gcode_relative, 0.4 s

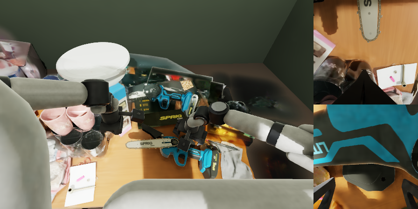R 447 -83 35, 2 -1 -100, 46 89 0, 89. L 394 213 164, -1 0 -100, -100 -7 1, 0. Base. Camera 63 61 655, 70 0 -72, 0 -100 0

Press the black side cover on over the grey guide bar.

T1 G91 G1 X-3.5 Y2.2 Z-16.3 A0.5 B1.2 C-1.8 S90.0
